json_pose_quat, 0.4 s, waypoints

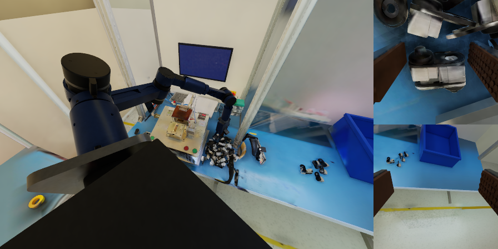R 329 -503 699, 78 2 -63, 32 -87 38, 75. L 557 271 17, 1 0 -100, -100 3 -1, 60. Base. Head 45 47. Camera 5 43 753, 48 48 -73, 71 -71 0
{"right": {"position": [0.329, -0.503, 0.699], "rotation": [0.105, 0.870, 0.236, 0.420], "gripper": 0.075}, "left": {"position": [0.557, 0.271, 0.017], "rotation": [0.005, -0.697, 0.717, -0.002], "gripper": 0.060}, "base": [0.000, 0.000, 0.000], "head": [0.783, 0.819]}

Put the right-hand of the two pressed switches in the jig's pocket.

{"right": {"rotation": [0.106, 0.870, 0.236, 0.420]}, "left": {"position": [0.557, 0.269, 0.016], "rotation": [0.005, -0.735, 0.678, -0.002], "gripper": 0.059}, "head": [0.781, 0.819]}
